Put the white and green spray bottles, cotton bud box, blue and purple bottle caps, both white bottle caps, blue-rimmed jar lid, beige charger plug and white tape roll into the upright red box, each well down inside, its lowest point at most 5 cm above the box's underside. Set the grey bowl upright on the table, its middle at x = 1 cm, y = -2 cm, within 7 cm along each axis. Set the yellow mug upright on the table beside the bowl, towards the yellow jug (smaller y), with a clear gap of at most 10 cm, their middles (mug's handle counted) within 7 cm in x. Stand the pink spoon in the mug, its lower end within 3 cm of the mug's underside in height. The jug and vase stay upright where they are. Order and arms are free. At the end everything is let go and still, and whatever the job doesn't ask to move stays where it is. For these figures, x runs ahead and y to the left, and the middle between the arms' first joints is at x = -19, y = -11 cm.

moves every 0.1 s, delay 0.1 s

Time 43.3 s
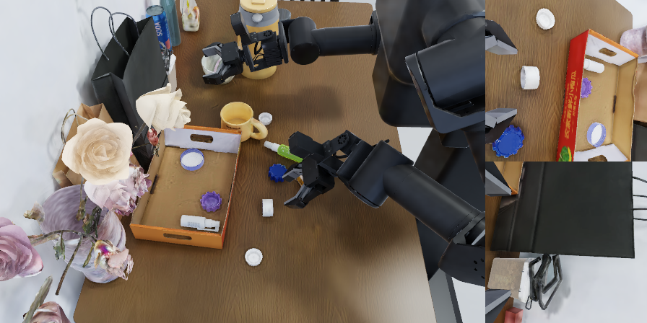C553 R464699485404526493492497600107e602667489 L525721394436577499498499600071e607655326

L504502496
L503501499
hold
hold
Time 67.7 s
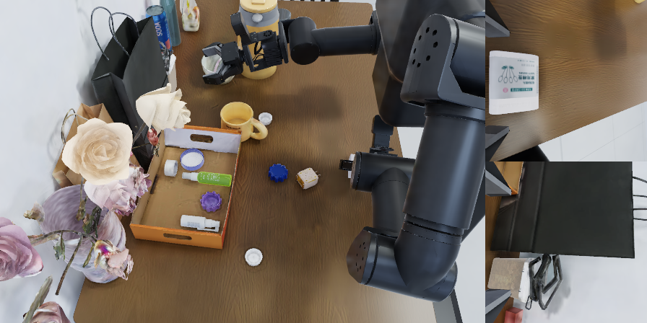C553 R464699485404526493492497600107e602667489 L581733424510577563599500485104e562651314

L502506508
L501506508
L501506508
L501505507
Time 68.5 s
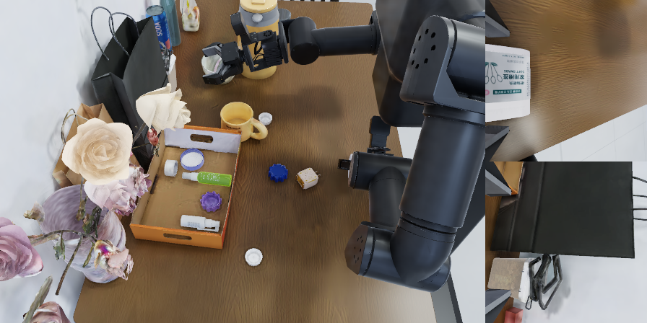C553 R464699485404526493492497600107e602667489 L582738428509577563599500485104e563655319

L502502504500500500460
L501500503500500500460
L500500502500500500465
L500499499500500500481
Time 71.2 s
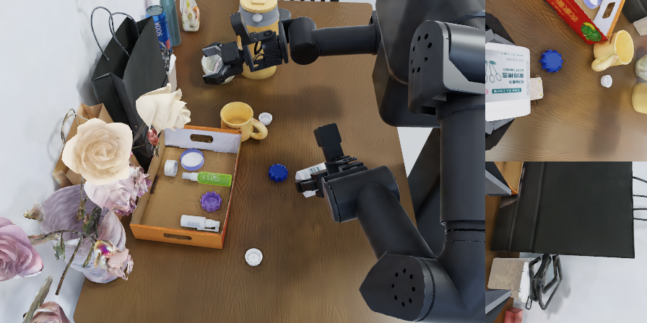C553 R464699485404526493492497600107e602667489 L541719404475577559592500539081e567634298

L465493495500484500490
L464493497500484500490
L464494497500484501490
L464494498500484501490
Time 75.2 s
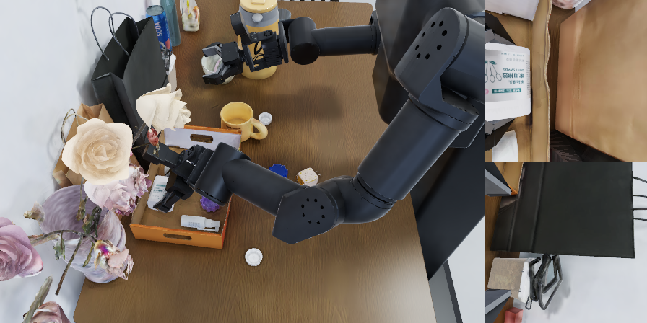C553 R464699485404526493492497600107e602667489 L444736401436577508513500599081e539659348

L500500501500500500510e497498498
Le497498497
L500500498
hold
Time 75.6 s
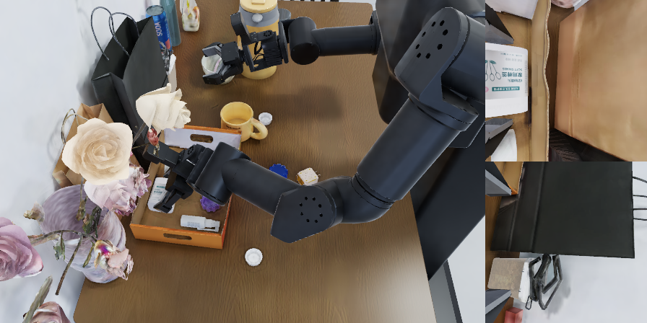C553 R464699485404526493492497600107e602667489 L443736402436577508513500599092e539658348

hold
hold
hold
hold
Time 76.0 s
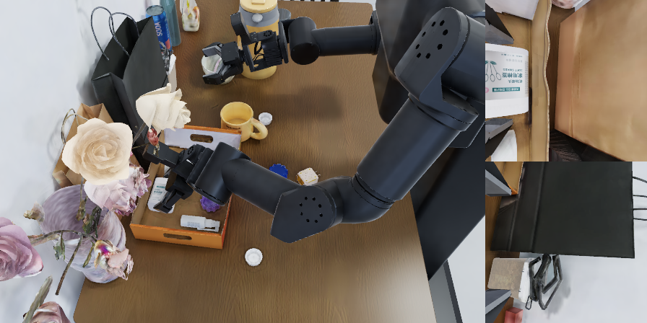C553 R464699485404526493492497600107e602667489 L444736402436577508513500599092e539658348

hold
hold
L501480500500502499500
L503460500499504499500
L506453501499506499500
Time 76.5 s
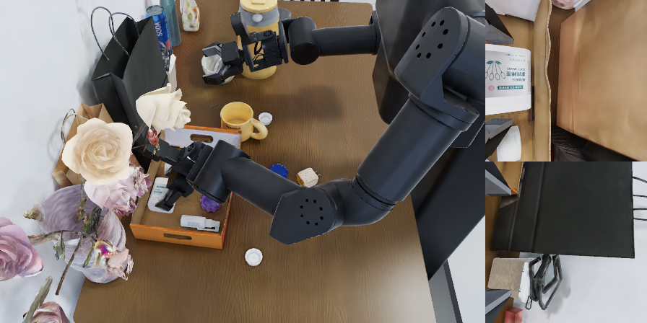C553 R464699485404526493492497600107e602667489 L445729402438578509515500599092e539657344

L515460503499507498500
L523472505498508498500
L528481505498508497500
L534492506498508496500
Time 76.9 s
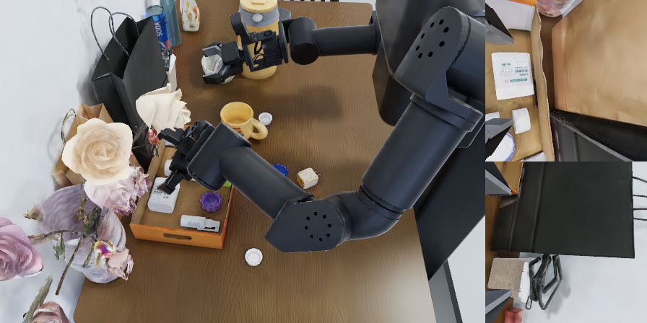C553 R464699485404526493492497600107e602667489 L452717404442580513524502597092e539655337

L534496506498508497500e514505492
L536500507498508497496e515506494
L537502507499507496500
L537502506499507496495
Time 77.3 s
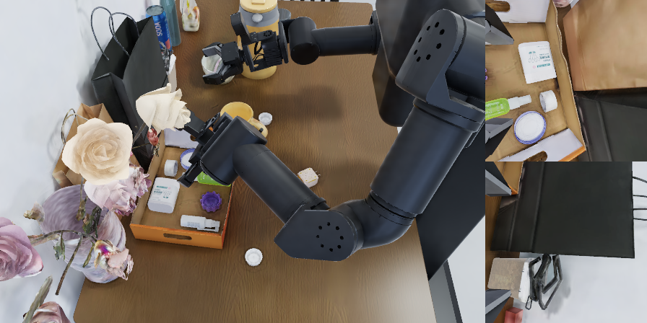C553 R464699485404526493492497600107e602667489 L465715407447583517535503594090e544656334

L537502506498508496500
L538502507498508496500
L537502507498508496500
L537502508498508496500
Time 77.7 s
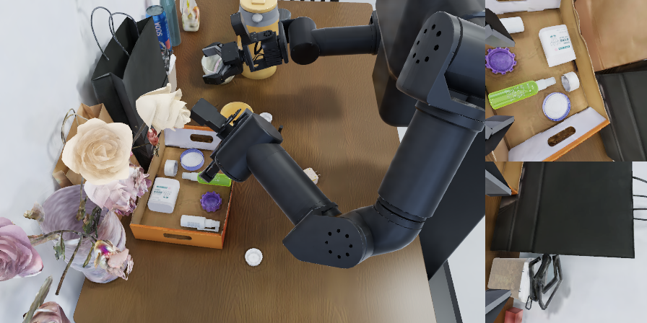C553 R464699485404526493492497600107e602667489 L480715410454586521545503589086e547657331

L537502507498508497500
L538502507498508497500e513506500
L538503507498508496500e514507502
L537503509499507496495
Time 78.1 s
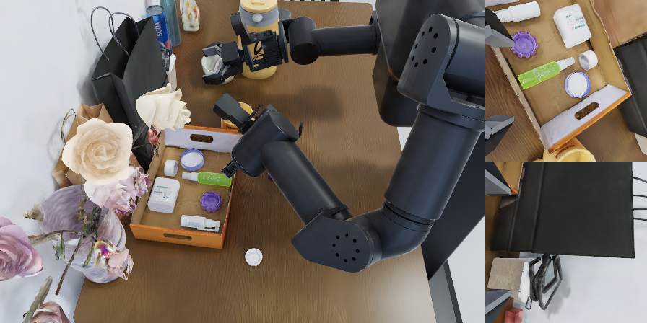C553 R464699485404526493492497600107e602667489 L494716413460589523555504583086e551658330

L536504509499507496495
L538507508498508496500
L537509508498509496500
L523506506499505497500
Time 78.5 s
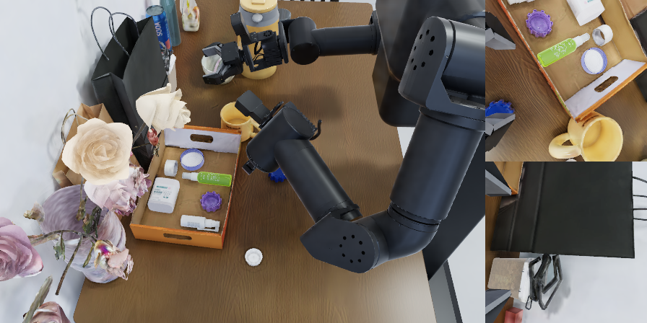C553 R464699485404526493492497600107e602667489 L510718416468591524565502576082e555660331

L519507505499504497500
L521509505499505497500
L523511505499506497500
L513507503500503499500
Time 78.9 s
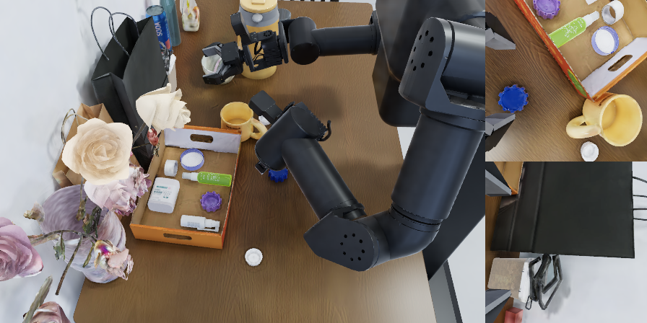C553 R464699485404526493492497600107e602667489 L517721418473593525570501572082e556661332

L510506502500502499500
L511507502499503498500
L511507502499503498500
L508506502
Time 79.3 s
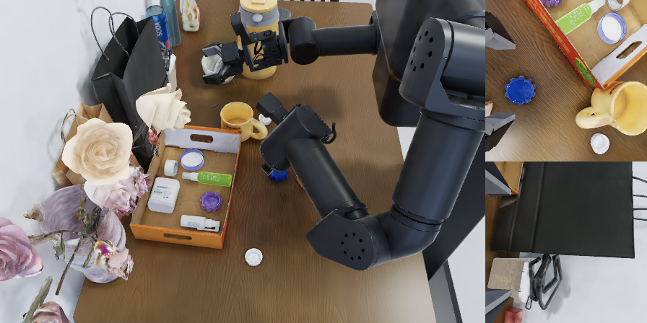C553 R464699485404526493492497600107e602667489 L521723419475593525572500569082e557661332

L507505501500502499500
L508505501
L506505501
L506506501499502499500
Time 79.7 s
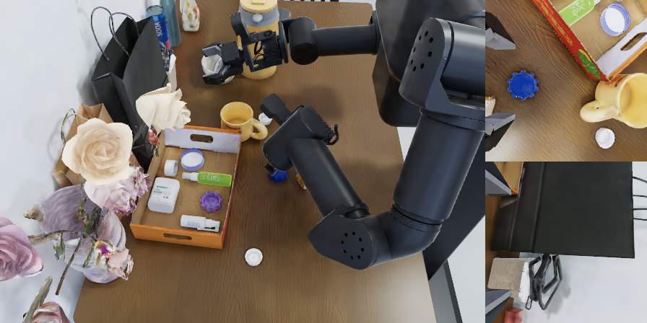C553 R464699485404526493492497600107e602667489 L523725420476594526573500568082e557661332

L506505501
L503502501
hold
hold
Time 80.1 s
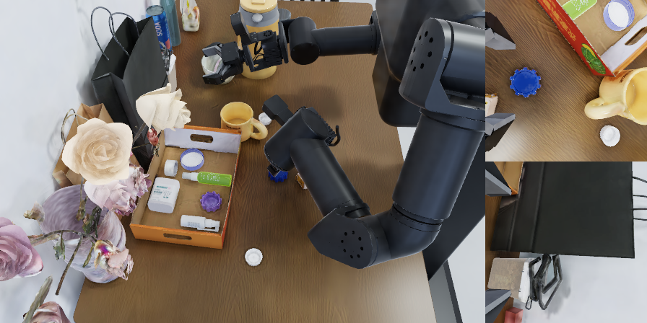C553 R464699485404526493492497600107e602667489 L525726420477594525574500567082e557661332

hold
L499508503
L497516505
L496519506
L496518506
L497515505
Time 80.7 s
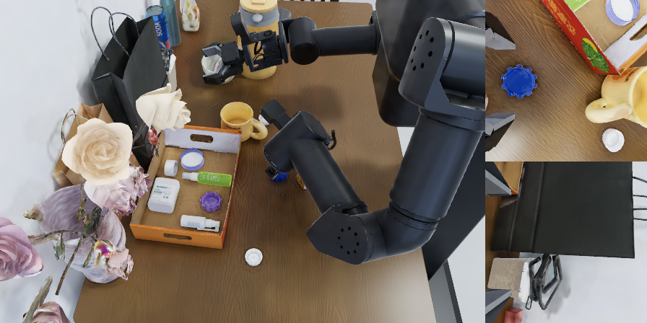C553 R464699485404526493492497600107e602667489 L523732422477594525574500567082e557662334

L498508503
L498506502
L497507503
L498507503
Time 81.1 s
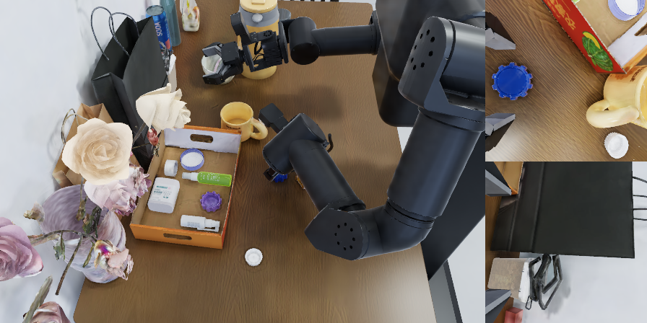C553 R464699485404526493492497600107e602667489 L522736423477594525574500567082e556662336

L498506502
L498506502
L498506502
L498506503
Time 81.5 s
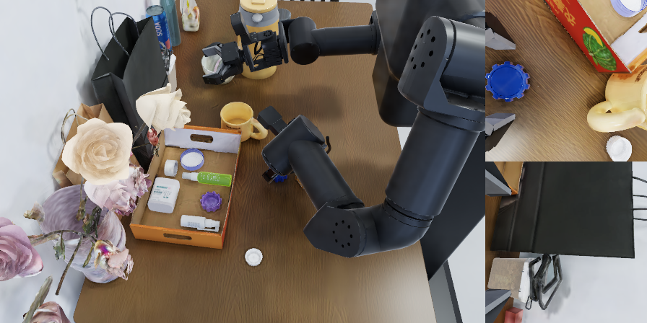C553 R464699485404526493492497600107e602667489 L522739423477594525574500567082e555663337

L499503502500500500460
L500501501500500500460
L499500500500500500464
L499500500500500500481
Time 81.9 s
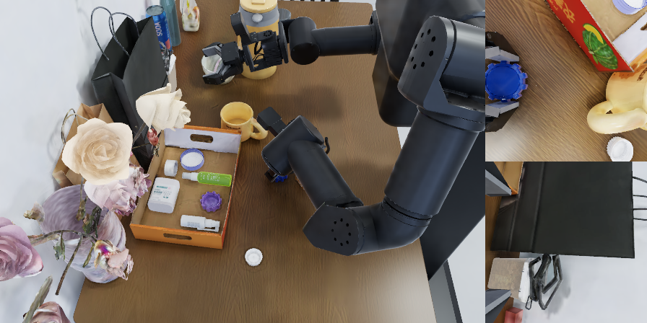C553 R464699485404526493492497600107e602667489 L522740424477594525574500567054e555663337

L500500500500500500481
L500500500500500500481
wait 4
L501480499500497500490
L503461497500495500490
L497452495501493500490
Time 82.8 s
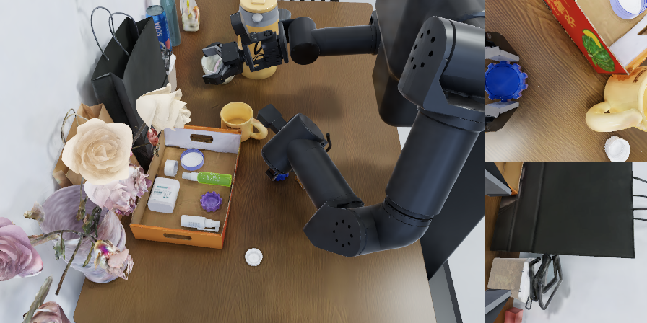C553 R464699485404526493492497600107e602667489 L522732423476594524572500569054e556663337

L492454490501491500490
L483464488501489501490
L479474487501489501490
L473484486501489500490
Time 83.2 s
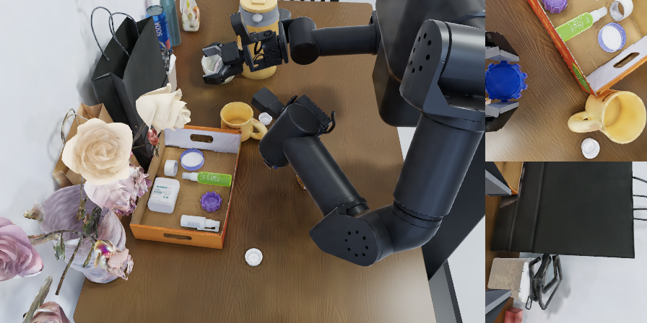C553 R464699485404526493492497600107e602667489 L517717419473594521562500579054e558663336

L469490485500489500490
L466495483499489501490
L466498484500490501490
L467499483500490500490
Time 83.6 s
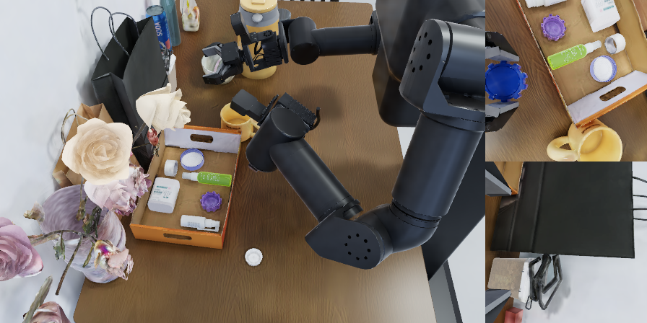C553 R464699485404526493492497600107e602667489 L507715413471594518551500586054e557662335

L467499483500489500490
L466499483500489500490
L466499484500489500490
L466501485500489501490
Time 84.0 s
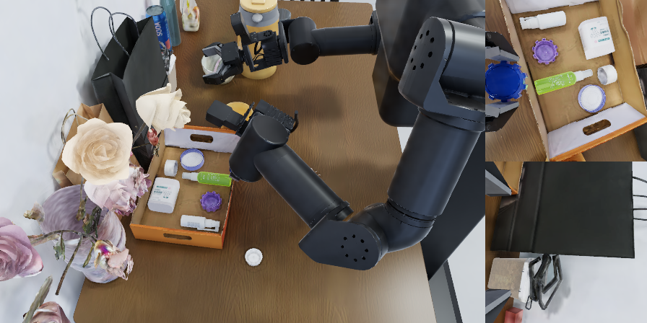C553 R464699485404526493492497600107e602667489 L492715406469594512536500593054e553661335

L467504485500489501490
L470511486500490500490
L472515487500490500490
L480520490500491500490
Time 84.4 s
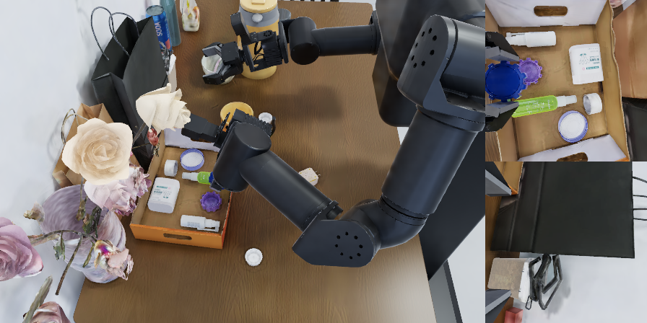C553 R464699485404526493492497600107e602667489 L482718401467594508524500597054e550660336

L487521494500493500490
L493519497500496500490
L497511499
L499509499500498500490
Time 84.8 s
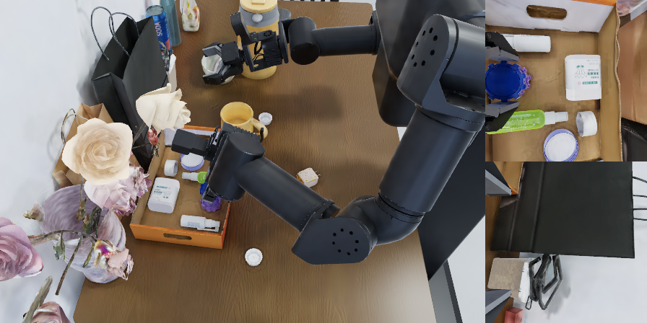C553 R464699485404526493492497600107e602667489 L477726398466594506516500599054e549661338

L499510500
L501511500
L501510500
L501508500500499500490
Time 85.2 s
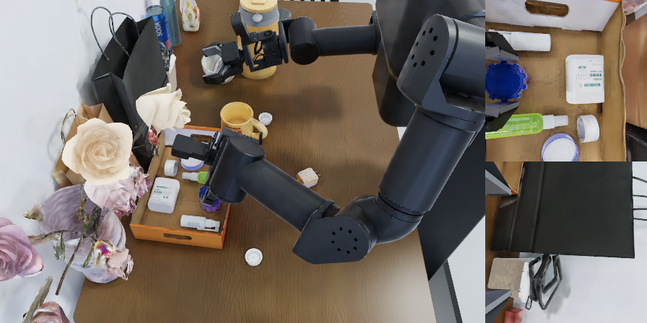C553 R464699485404526493492497600107e602667489 L476730398466594505514500599054e550661339

L501507500
L501508500
L501508500500499499490
L501505500
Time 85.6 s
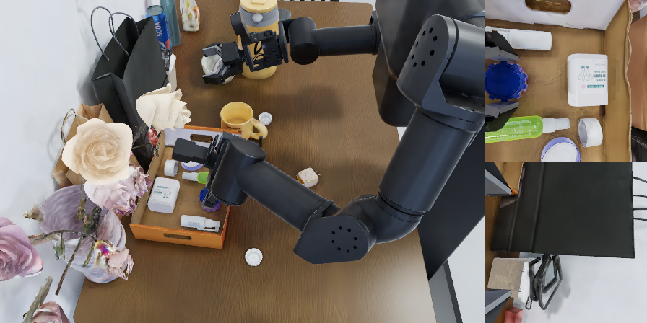C553 R464699485404526493492497600107e602667489 L476733398466594505513500599054e550661339

L500502501500499500514
L500501500500499500512
L500501500500500500510
hold
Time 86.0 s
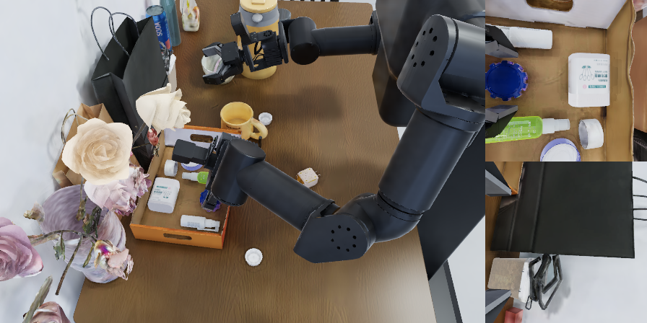C553 R464699485404526493492497600107e602667489 L476733398466594505512500599065e550661339

hold
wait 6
L502481499
L503461497
L504458491501499501500
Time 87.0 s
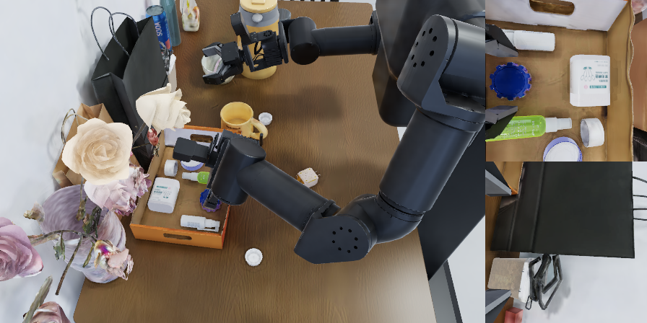C553 R464699485404526493492497600107e602667489 L477726398467594504513500599065e551661338

L509466485
L516478479500498500500
L519485476
L522493473
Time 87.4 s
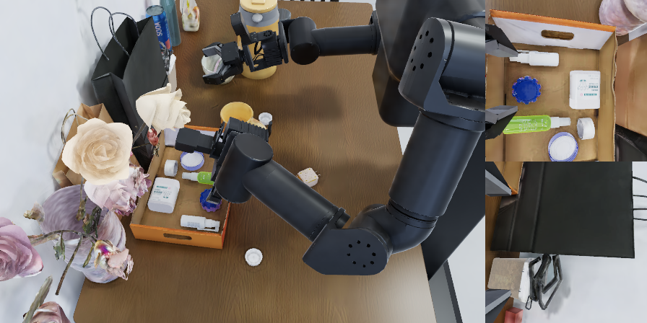C553 R464699485404526493492497600107e602667489 L483715391466594504511499599065e556660331

L522497472499498500500
L523500472
L524501472
L524503472500499500500
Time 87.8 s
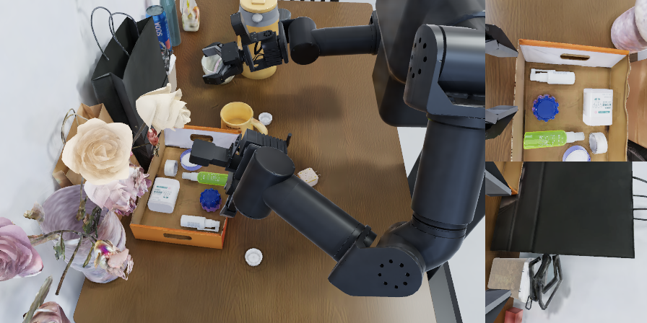C553 R464699485404526493492497600107e602667489 L491714380466594503509500600065e565657321

L523505472
L524508472500498499500
L523510472
L515507483
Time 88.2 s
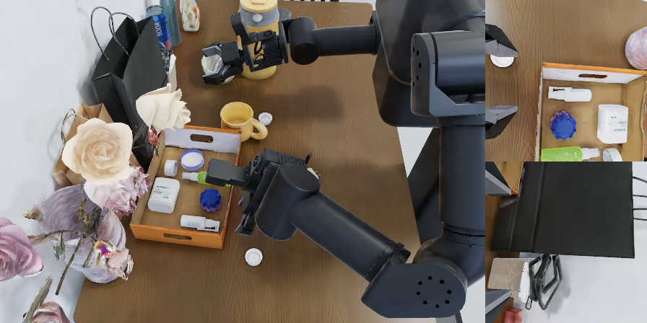C553 R464699485404526493492497600107e602667489 L499717371466594503507499600065e574652313

L513508486
L512509486500499501500
L513510484
L510506492
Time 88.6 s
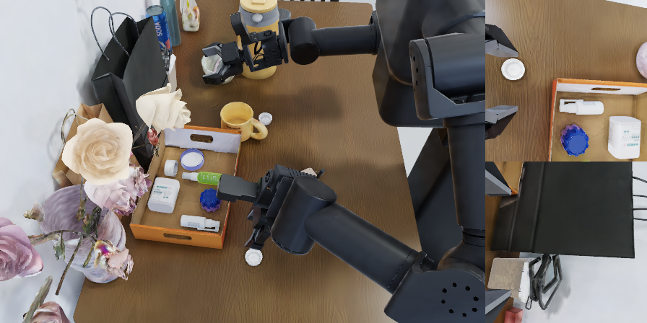C553 R464699485404526493492497600107e602667489 L505721364465594503506500600065e580648308

L506505494
L505505494
L505506493500499500500
L505505494
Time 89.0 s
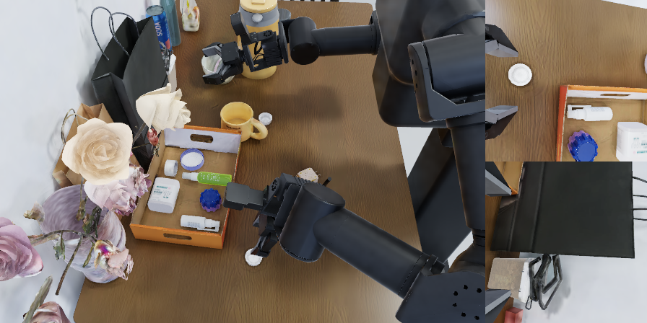C553 R464699485404526493492497600107e602667489 L507723362465594503506500600065e582646307

L504505495
L503504495
L503504495
L503504495
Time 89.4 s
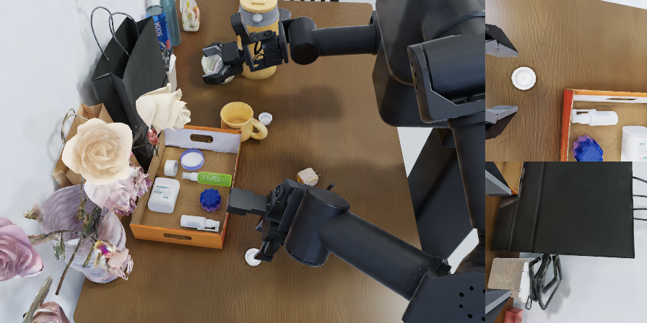C553 R464699485404526493492497600107e602667489 L508725360465594503506499600065e584645306

L502503496
L501501498
hold
hold
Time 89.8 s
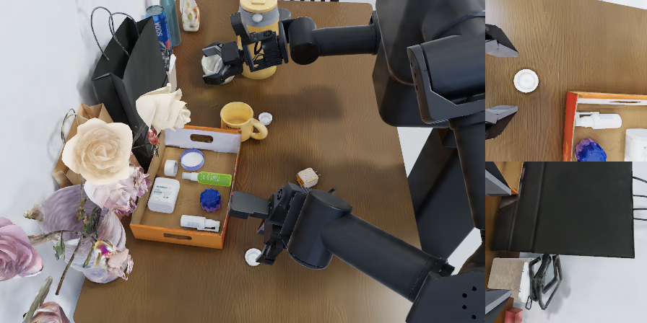C553 R464699485404526493492497600107e602667489 L509726359466594502506500600065e584645306

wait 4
L497508500
L494516501
L493520502
L493517503
L494514502
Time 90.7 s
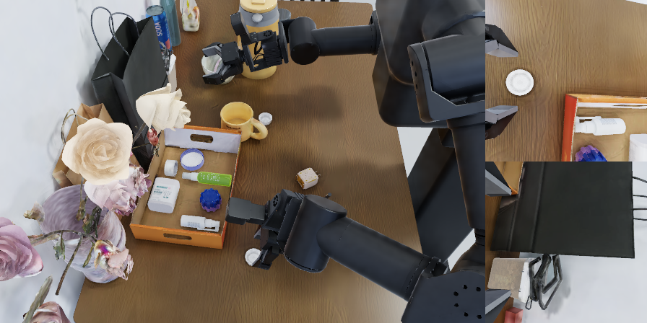C553 R464699485404526493492497600107e602667489 L507732359465594502506500600065e583647308

L497508502
L497507502
L497508502
L497508502
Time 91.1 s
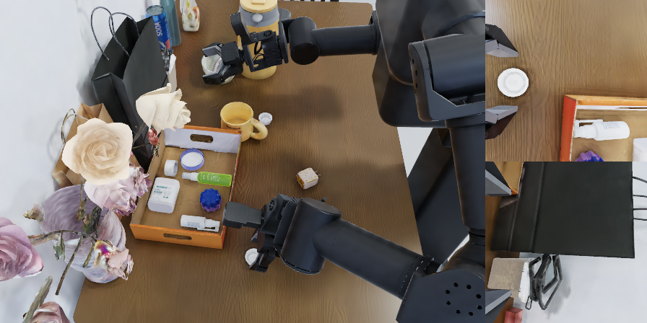C553 R464699485404526493492497600107e602667489 L505736359465594502506500600065e582649309

L497507502
L497506502
L498506502
L498506501
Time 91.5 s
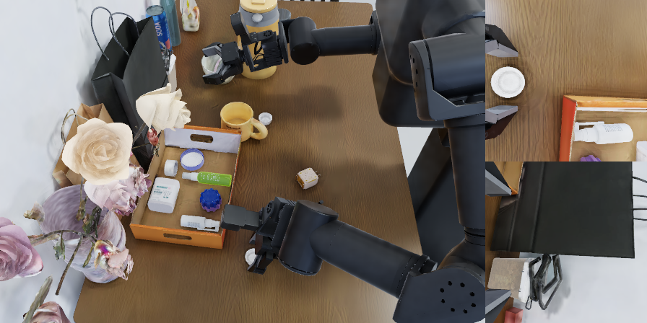C553 R464699485404526493492497600107e602667489 L504738359465594502506500600065e581650311

L499504501500499499460
L499502501500499499460
L500500502500500500467
L500500501500500500481
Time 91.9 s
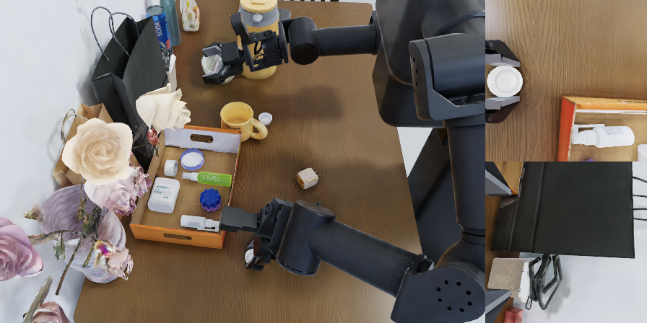C553 R464699485404526493492497600107e602667489 L504739359466594502505500600040e581651311

L501501501500500500481
L501501501500500500481
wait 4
L507483500
L513466500
L514454499501501501490
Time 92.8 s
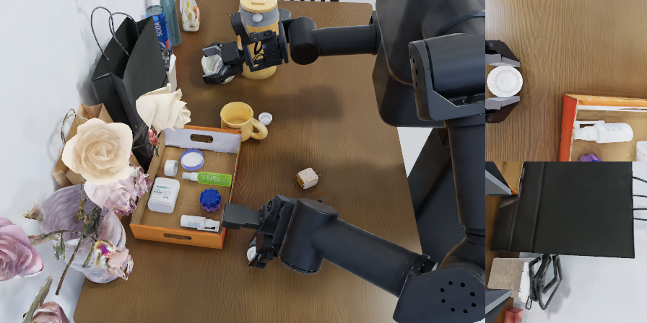C553 R464699485404526493492497600107e602667489 L506735360466594502504500600040e582649310

L515451499500502502490
L502461507500502503490
L490473516500502503490
L478485521
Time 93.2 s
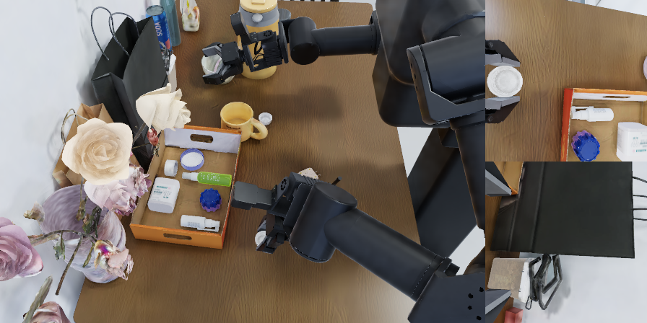C553 R464699485404526493492497600107e602667489 L509719361464593502506500600040e584644305

L472492524501501503490
L469496524501501503490
L470497524501501503490
L470497524501501503490e480520525
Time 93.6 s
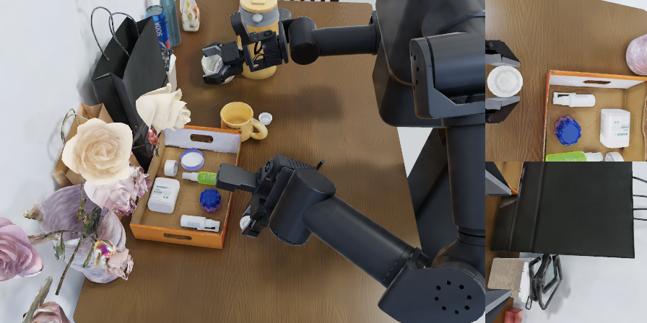C553 R464699485404526493492497600107e602667489 L498716371461592503507500600040e576652313

L470497524501501503490
L471497524501501503490
L471497523501501503490
L471497523501501503490
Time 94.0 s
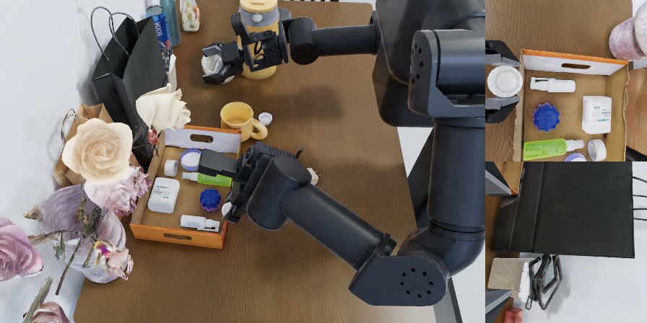C553 R464699485404526493492497600107e602667489 L488716380458591504509499600040e568658322

L471497524
L471497524500501503490
L470496524500501503490
L472497524501501502490
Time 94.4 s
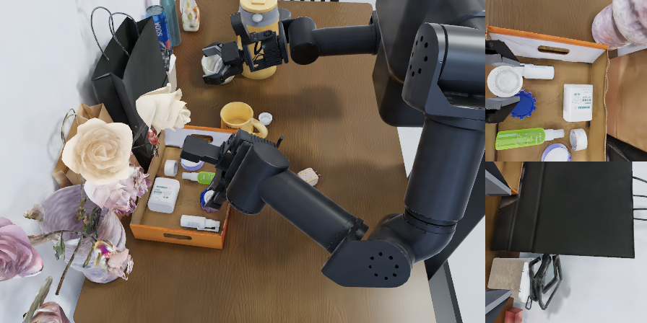C553 R464699485404526493492497600107e602667489 L478716387456590504509500600040e560660329

L471497524501501503490
L472500523501502503490
L473503523501502502490
L478513518500501502490
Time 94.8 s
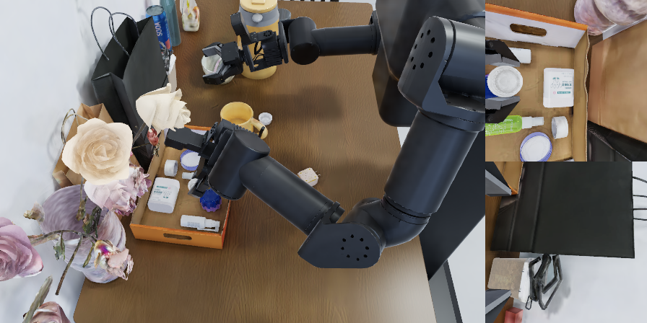C553 R464699485404526493492497600107e602667489 L466718397453588506512500599040e551661338

L483521514
L492526508500500501490
L496523503
L500520501
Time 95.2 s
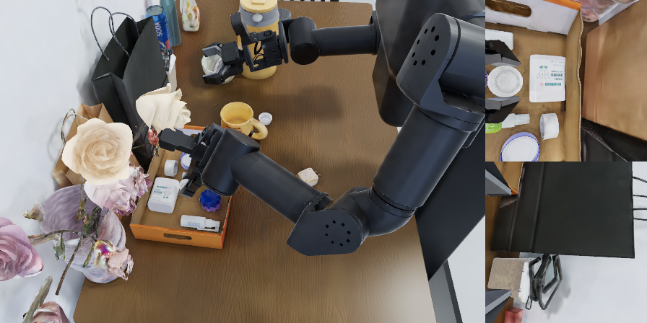C553 R464699485404526493492497600107e602667489 L462726401451587506512500599040e547661343

L500511500
L500509500
L499510500501501501490
L500510500
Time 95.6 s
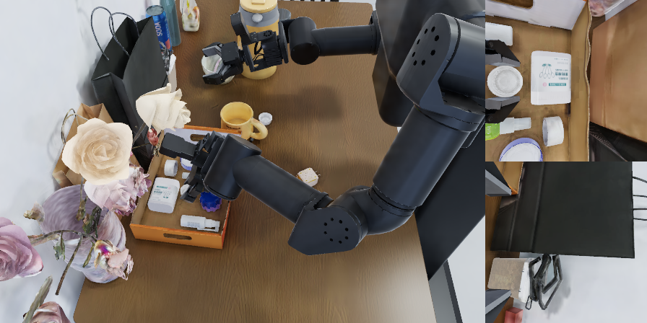C553 R464699485404526493492497600107e602667489 L462732401451587507512499599040e548662344

L500509499
L500508499
L500506500
L499506501
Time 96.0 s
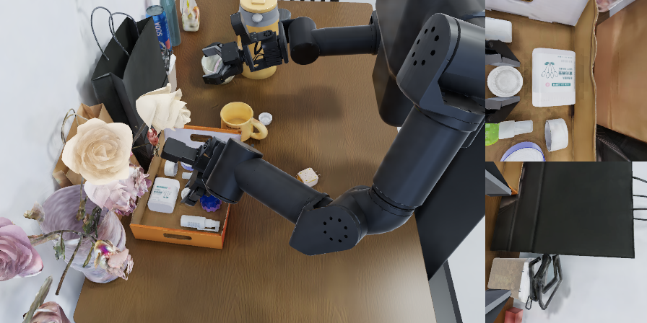C553 R464699485404526493492497600107e602667489 L462735401451587507512500599040e548662344

L499506500
L499503500
L498500500500500501514
L498499501500500501512
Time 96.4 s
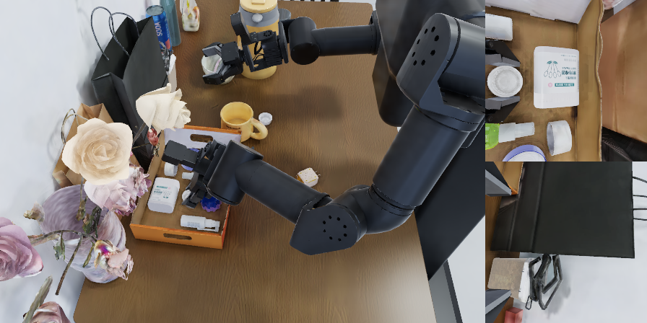C553 R464699485404526493492497600107e602667489 L462737401451587506512500599041e548662344

L499499501500500500510
hold
hold
hold
